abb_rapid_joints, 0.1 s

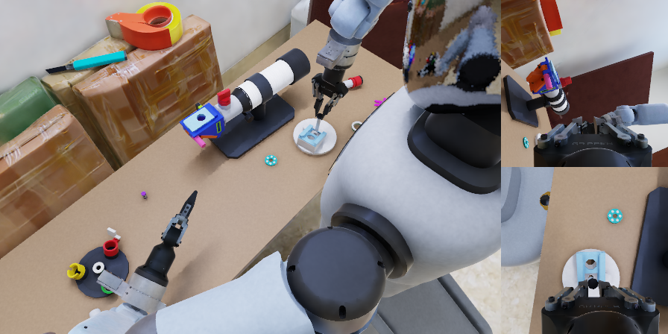R joints -103 -69 23 120 65 7 -15, 317 -253 565, -2 17 -98, 99 12 0, 17. L joints 156 25 -57 -93 -133 -8 79, 341 165 648, 34 -93 14, -34 2 94, 19. Camera -15 357 1415, 36 -37 -86, -72 -70 0
T_ROB_R: MoveAbsJ [-102.9,-69.2,23.2,119.7,64.7,7.5,-15.2], vmax, fine, tool0;
T_ROB_R: g_MoveTo 16.7;
T_ROB_L: MoveAbsJ [155.9,25.2,-57.3,-93.4,-133.4,-8.0,79.1], vmax, fine, tool0;
T_ROB_L: g_MoveTo 18.6;

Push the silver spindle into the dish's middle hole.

T_ROB_R: MoveAbsJ [-103.9,-69.2,23.5,119.2,64.0,7.5,-14.7], vmax, fine, tool0;
T_ROB_R: g_MoveTo 0.0;
T_ROB_L: g_MoveTo 18.5;
